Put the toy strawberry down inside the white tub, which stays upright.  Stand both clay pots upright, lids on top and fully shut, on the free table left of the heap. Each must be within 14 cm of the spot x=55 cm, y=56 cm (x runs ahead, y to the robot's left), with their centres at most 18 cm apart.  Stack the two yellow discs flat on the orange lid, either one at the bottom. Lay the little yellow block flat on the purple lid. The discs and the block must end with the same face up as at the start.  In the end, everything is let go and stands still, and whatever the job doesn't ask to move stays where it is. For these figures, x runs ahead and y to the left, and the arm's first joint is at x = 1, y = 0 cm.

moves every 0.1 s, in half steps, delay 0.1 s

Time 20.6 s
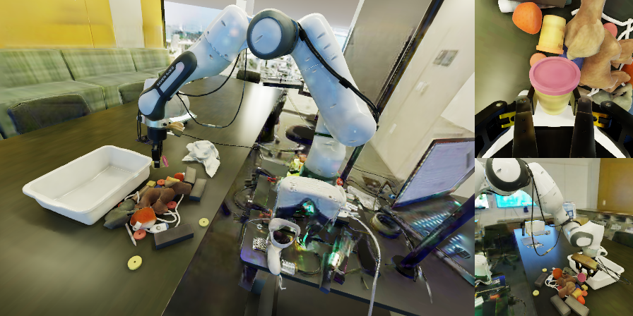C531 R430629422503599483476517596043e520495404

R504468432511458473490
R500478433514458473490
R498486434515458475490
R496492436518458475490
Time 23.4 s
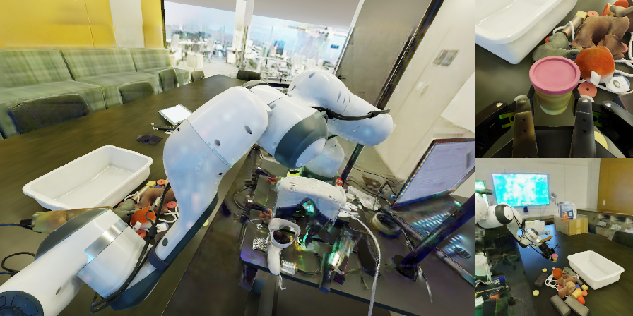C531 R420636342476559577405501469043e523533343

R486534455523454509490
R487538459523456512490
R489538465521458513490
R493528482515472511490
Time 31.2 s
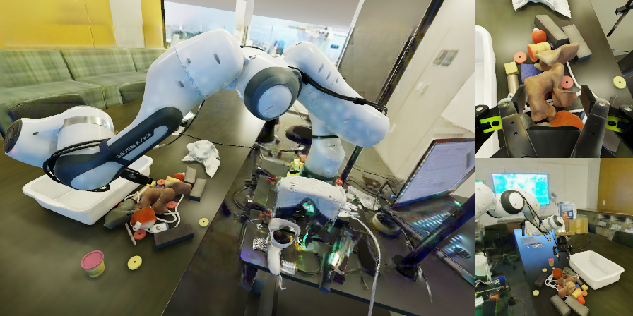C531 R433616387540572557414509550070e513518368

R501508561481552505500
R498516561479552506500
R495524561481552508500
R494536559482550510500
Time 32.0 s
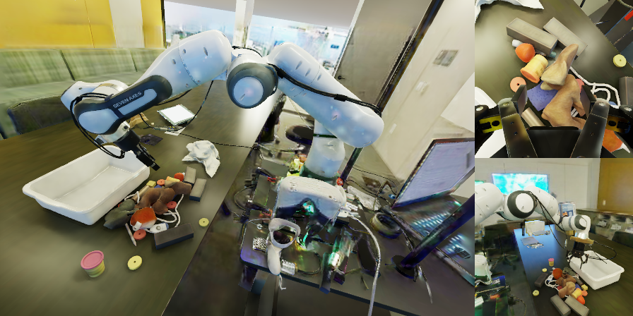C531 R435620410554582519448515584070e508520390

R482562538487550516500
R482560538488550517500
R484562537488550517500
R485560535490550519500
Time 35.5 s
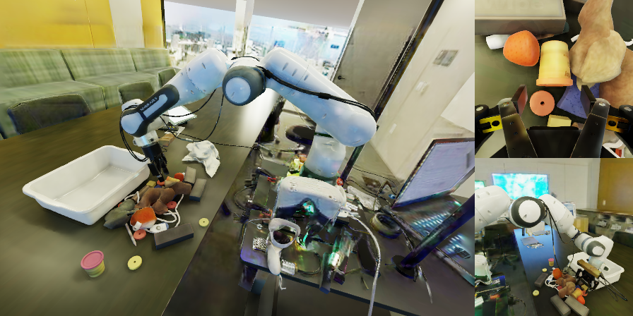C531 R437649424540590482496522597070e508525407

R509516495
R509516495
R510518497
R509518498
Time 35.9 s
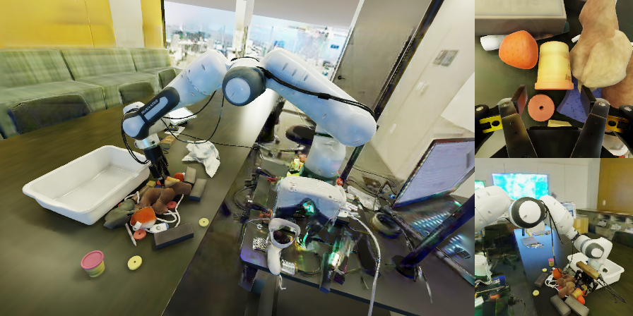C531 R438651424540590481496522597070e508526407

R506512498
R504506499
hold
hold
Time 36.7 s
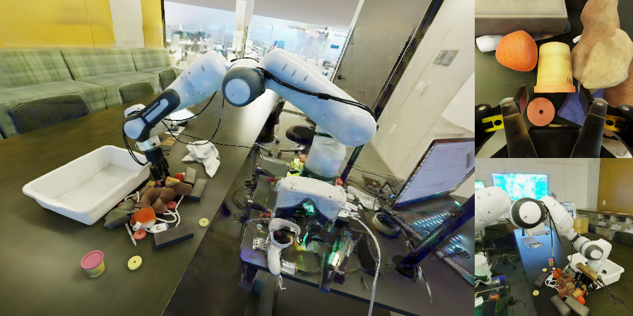C531 R439653423540590481496522597057e508526407

R503500500502498499460
R504500502502498499460
R503500503502498499460
R500484503502498499460
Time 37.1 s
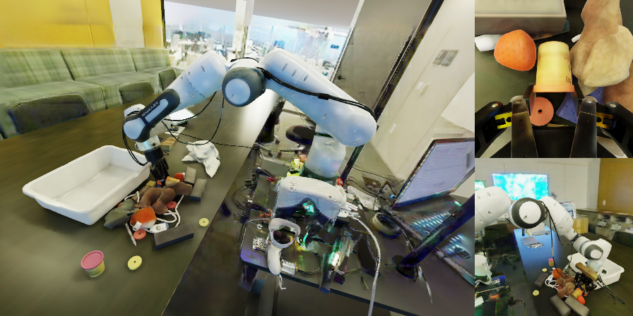C531 R439653423540590481496522597050e508526407

R495466504
R489432506
R482396507
R482366500500496503490
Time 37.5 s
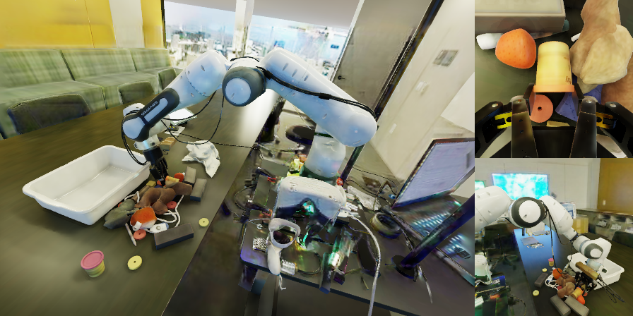C531 R437651423539590482495521598050e508524406

R482350491499492506490
R493360467500484513490
R505376447498476517490
R516408425500474518490
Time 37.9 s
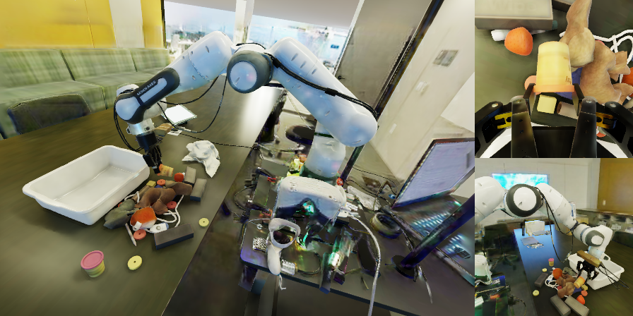C531 R431634421534593483491522597050e510514404

R524436413501474520490
R528454408499474521490
R528468436500480516490
R526472437499482514490
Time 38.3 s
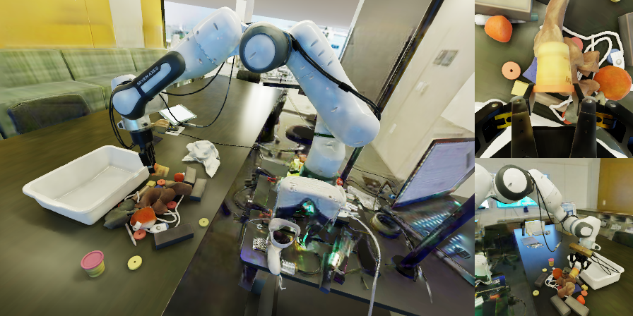C531 R431626405525596486476520595050e516500398

R522474435498480517490
R518476424498478520490
R516476438499482514490
R514476432497482515490
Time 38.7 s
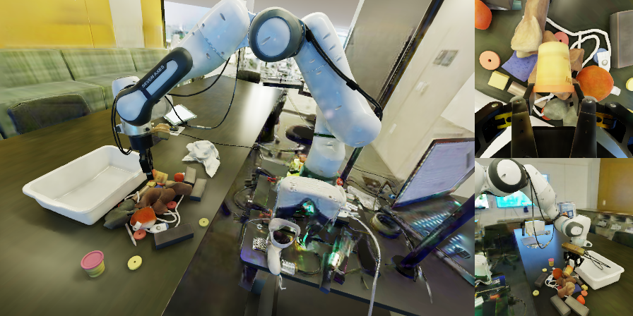C531 R433625396519597486468520593050e519494394

R511478429497482518490
R508482418497480521490
R509480436497484515490
R510482430496482517490
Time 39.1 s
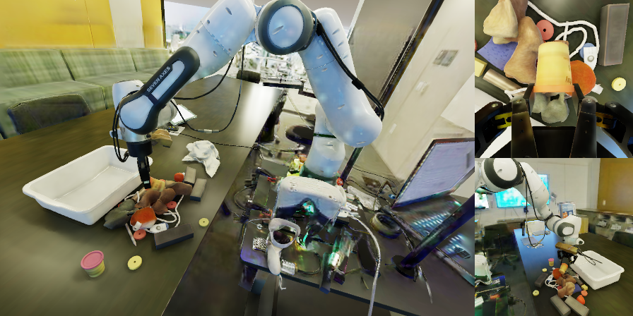C531 R434625385512598486459518589050e522490391

R506482425494482518490
R504484417491480520490
R504482435493484516490
R503484431491482518490
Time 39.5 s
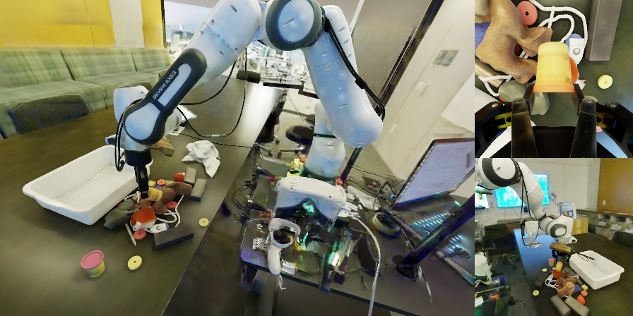C531 R435626373506599484450516585050e524488389

R502484426488478523490
R500482440490482519490
R502484436487480521490
R501482435486476524490
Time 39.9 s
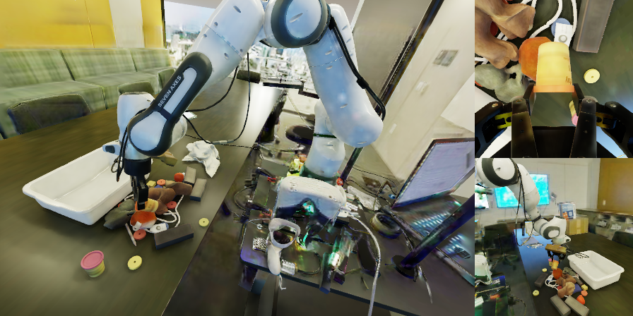C531 R435628361497598480440514579050e525487388

R499484426482472528490
R501484422480470529490
R499486420479470528490
R495490421477470529490
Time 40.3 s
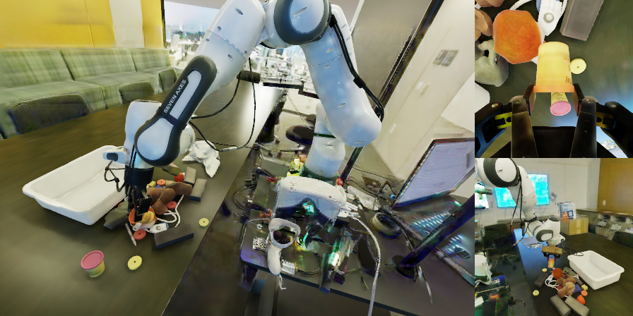C531 R437628351489595472429512570050e524487389

R491494420476472527490
R487498418474472529490
R484500417473472527490
R480502416472472526490
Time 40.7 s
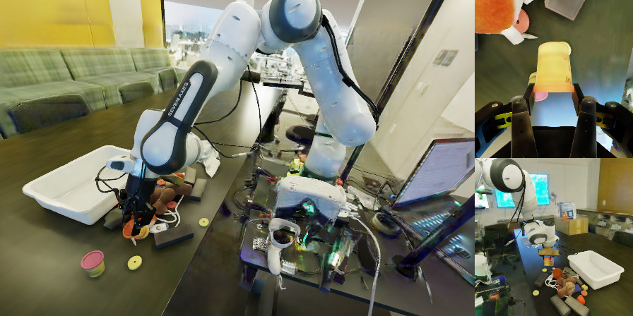C531 R439629338482590460418509557050e522490396

R477502415469474525490
R473500413468474524490
R469498412466474525490
R463498411465476524490
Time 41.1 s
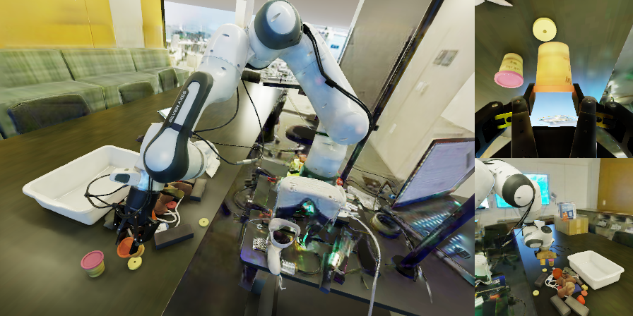C531 R442631326481582447410507543050e517500405

R456498412462476523490
R455498413462478523490
R452500416461478522490
R452502416460478520490
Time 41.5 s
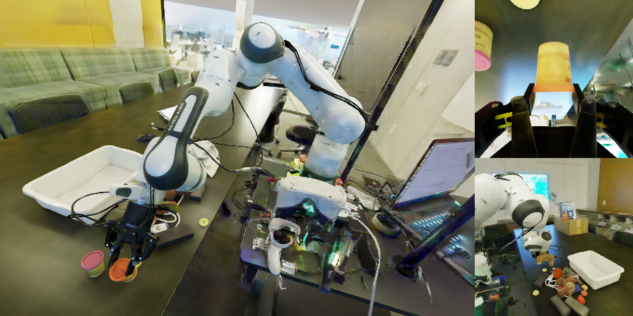C531 R443634312484572433404505528050e512514414

R453506417458478519490
R452506423460480515490
R451502447468486511490
R450504461474492509490
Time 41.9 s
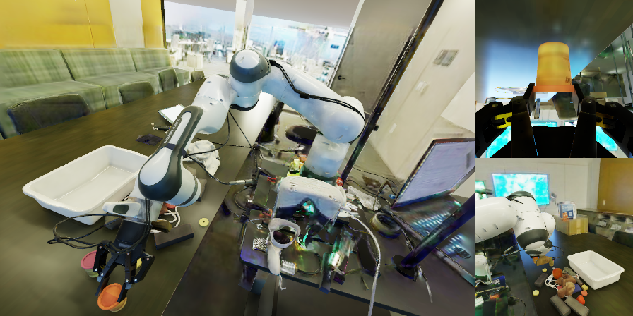C531 R444637299489560421401502516050e510531418

R450502471478494508490
R454502476481494508490
R456496484485496507490
R457500494489498506490
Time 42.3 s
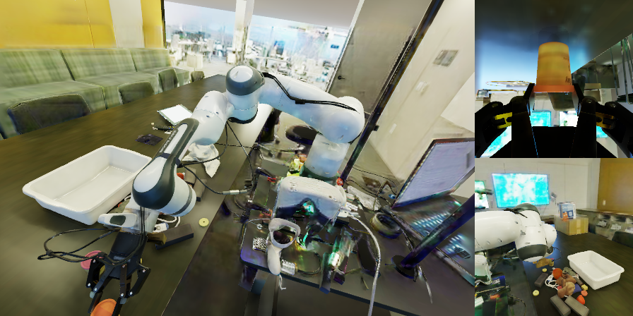C531 R443640293491553416401502512050e509542418

R459502500493500504490
R458502503494500505490
R460502505495500504490e498512488
R461504506495498504490e497510487
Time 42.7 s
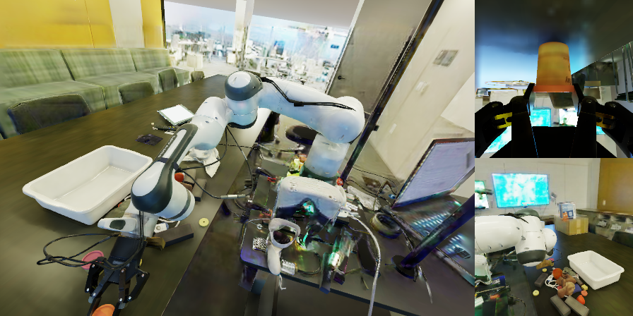C531 R443643292491551415401502512050e509546417

R462506508
R461504509
R462500510
R463500512
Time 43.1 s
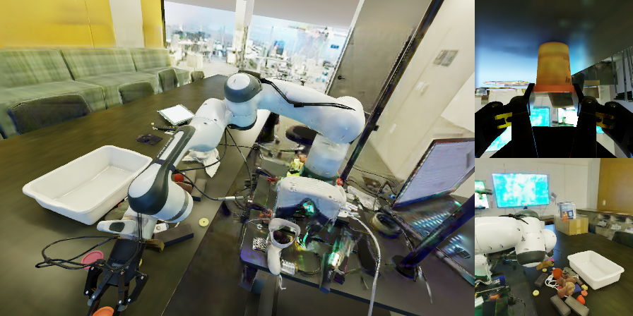C531 R442644291492550414401502511050e509547416

R466500512
R466500512
R466500512
R468500511
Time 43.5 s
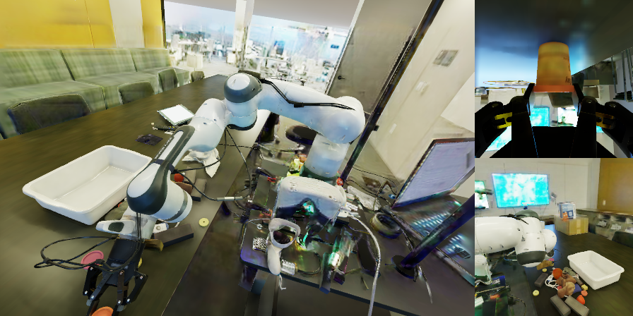C531 R441644291492550414401501510050e509547416

R475500510
R487500506
R494500502
hold
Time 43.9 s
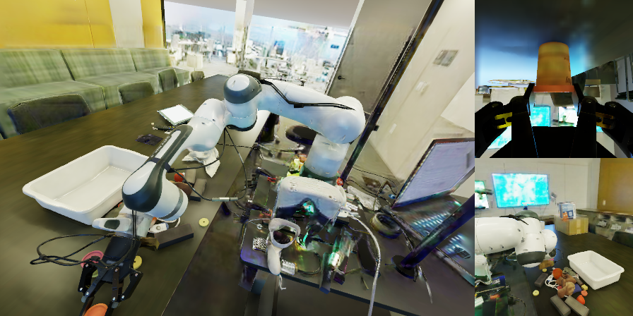C531 R438644293491549414401501511050e509548416

hold
hold
hold
R501500502501500502520
R501500502500500500520
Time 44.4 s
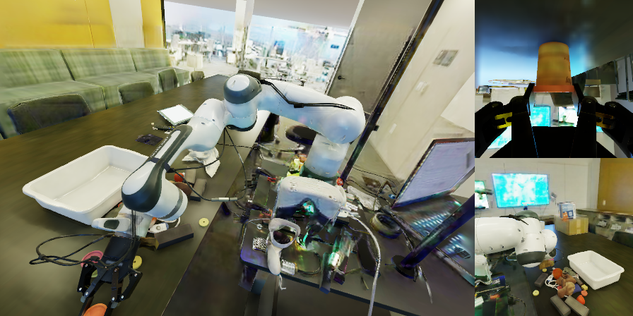C531 R438644293491549414401501511050e509548416

R501500502500500500520
R501500502500500500513
hold
hold
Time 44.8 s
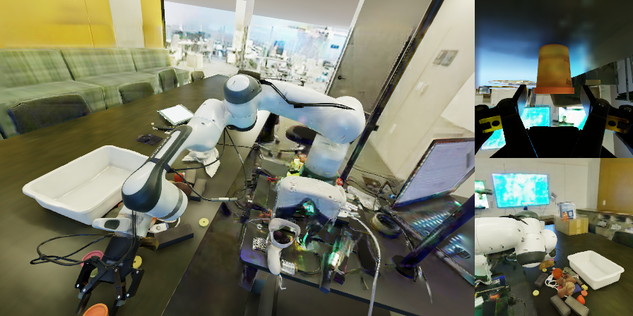C531 R438645293491550414401500511070e509548416

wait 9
R504484520
R505474540500502500500
R508460566504506499500
R511450586507508499500
R516444595512510498500
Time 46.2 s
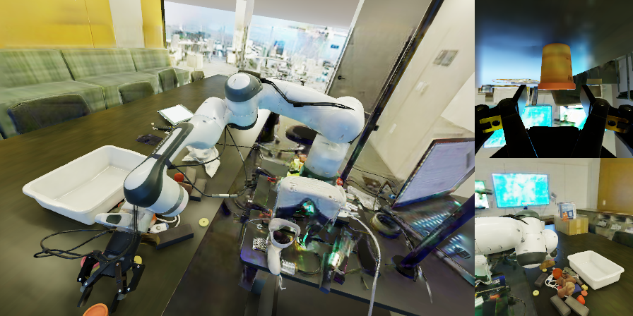C531 R437642297490549414401500512070e510546419

R520444600516514497492
R524446599519516495492
R526448598521518494494
R525458578518514493500
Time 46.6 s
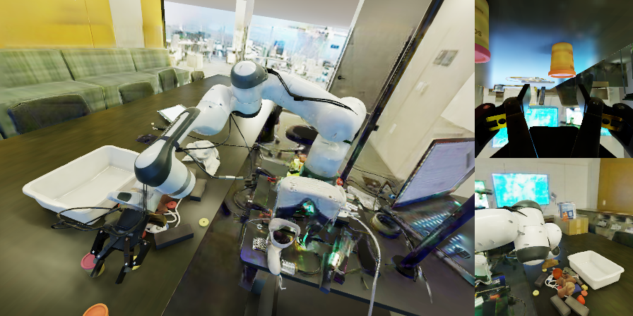C531 R437636310484553416402499518062e513537428

R523464582519514492500
R521468589519516492500
R520468600521520491500
R520474587519516492500
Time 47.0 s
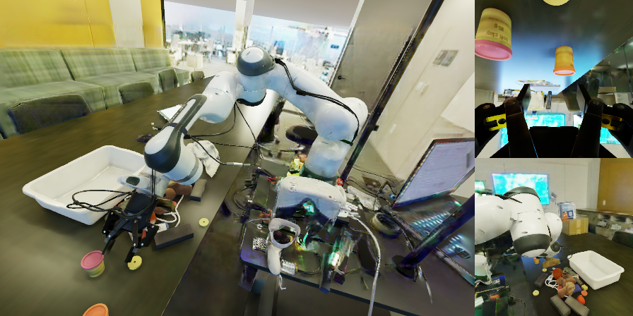C531 R438631321480558421403499524062e517527433

R521478592519516492500
R522480596519518492500
R519480606521520491500
R520484590519518492500
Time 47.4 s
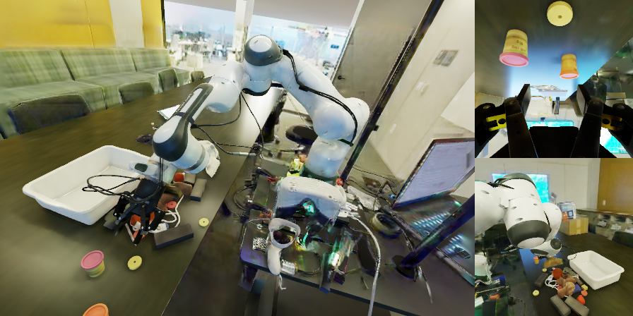C531 R439628333476563426405500531062e521519437

R519484593519518492500
R519484596521518491500
R518484604520520489500
R517486590518518490500
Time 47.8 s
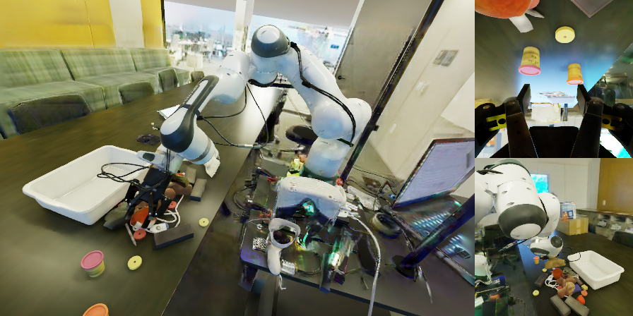C531 R440626345472568432407500538062e526511439

R516484593520520489500
R519486596521522488500
R516486585520522489500
R517486590524524488500
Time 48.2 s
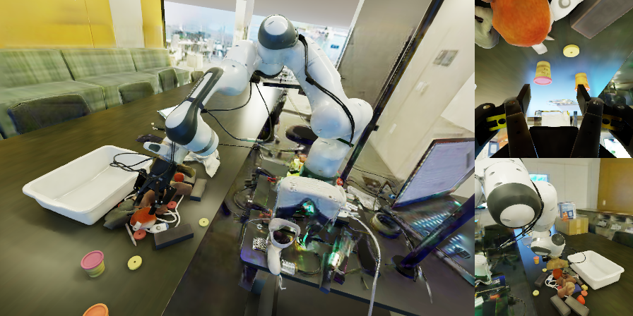C531 R441625357470573439411501545062e530503439

R516486593525528487500
R516486598527532483500
R514486599527532483500
R513484598529534482500
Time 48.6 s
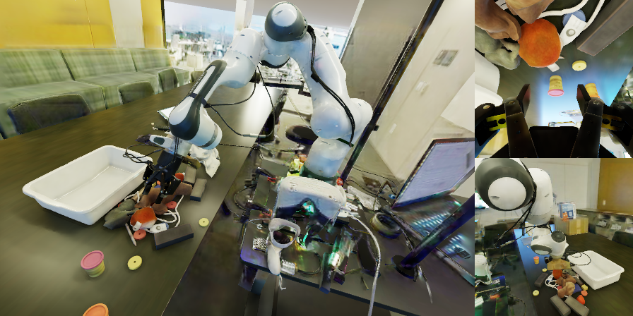C531 R442625370468580449417502555062e532495434

R512484596527532483500
R513484595526532481500
R515484594525532480500
R516486593522532479500
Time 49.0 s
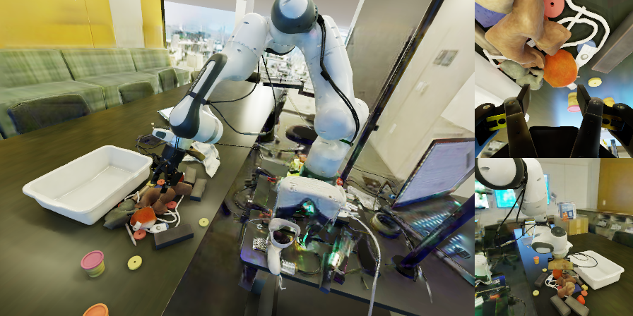C531 R443626385469588464425501567062e533486424

R514486589519534479500
R513488585516534479500
R510492585516532479500
R506498583515532477500
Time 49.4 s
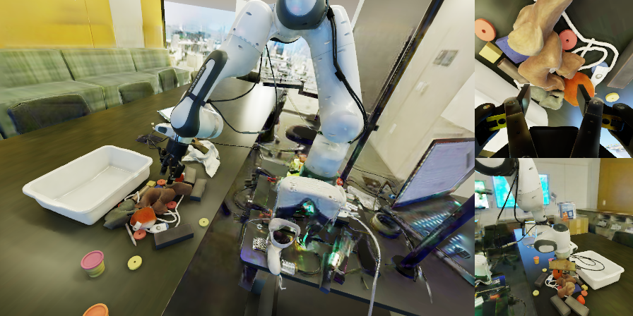C531 R446627399473594478437500577062e534481413

R505506581515532477500
R503514580512532477500
R504520577512532477500
R502528578512532477500
